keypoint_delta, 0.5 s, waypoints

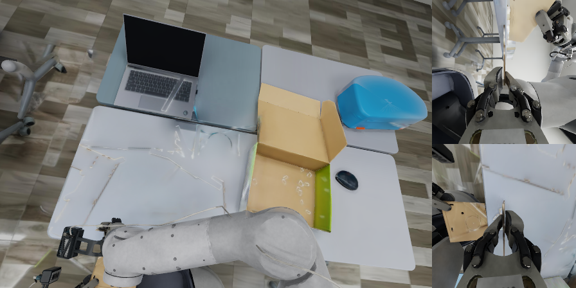R -176 774 14, -40 89 21, 12 -17 98, 3. L -208 858 -128, 77 0 64, 0 -100 0, 3. Camera 852, 17 91 37, 98 -19 0

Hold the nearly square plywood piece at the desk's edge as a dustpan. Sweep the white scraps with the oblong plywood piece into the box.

R494501452500499497499501488 L492501501500505500500496499
